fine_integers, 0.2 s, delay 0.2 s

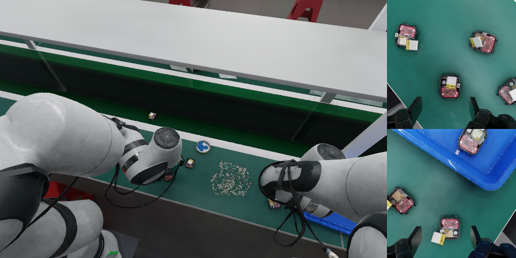R 349 -305 56, 0 0 -100, -88 -47 0, 74. L 323 154 57, 10 14 -99, 77 -64 -1, 72. Camera 13 -42 869, 56 15 -81, 26 -97 0
34915,-30499,5642,-26960,16122,50,7382,32323,15412,5692,-27635,-12897,-2302,7222

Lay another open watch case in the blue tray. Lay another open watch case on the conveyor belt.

34922,-30500,5635,-26961,16120,51,7445,32404,15801,5804,-27683,-12892,-2491,7257
